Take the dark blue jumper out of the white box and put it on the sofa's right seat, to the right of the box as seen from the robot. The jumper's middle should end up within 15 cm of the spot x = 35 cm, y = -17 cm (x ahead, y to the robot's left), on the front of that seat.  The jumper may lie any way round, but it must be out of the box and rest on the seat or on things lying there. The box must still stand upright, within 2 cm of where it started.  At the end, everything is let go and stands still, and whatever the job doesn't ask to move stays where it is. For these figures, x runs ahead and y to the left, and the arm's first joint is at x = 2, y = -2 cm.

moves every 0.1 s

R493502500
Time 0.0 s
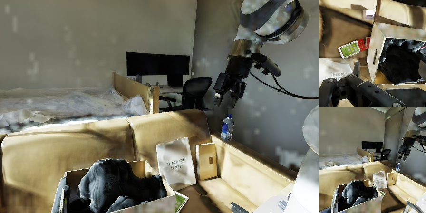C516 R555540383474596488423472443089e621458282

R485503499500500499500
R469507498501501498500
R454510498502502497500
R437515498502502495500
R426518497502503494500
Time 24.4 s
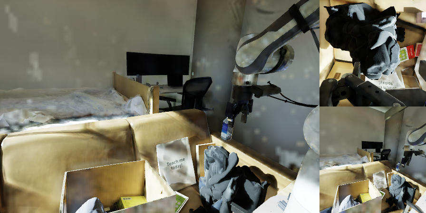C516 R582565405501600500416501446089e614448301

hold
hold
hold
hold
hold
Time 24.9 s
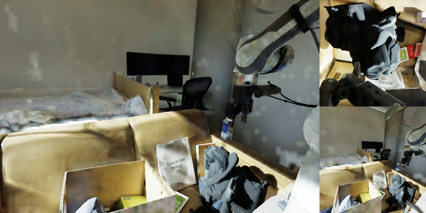C516 R582565405501600500416501446089e614448301

hold
hold
hold
hold
hold
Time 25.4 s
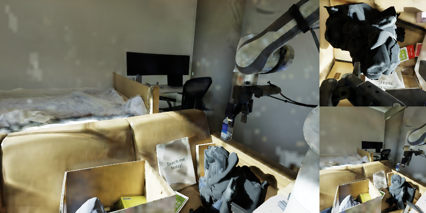C516 R582565405501600500416501446089e614448301

done
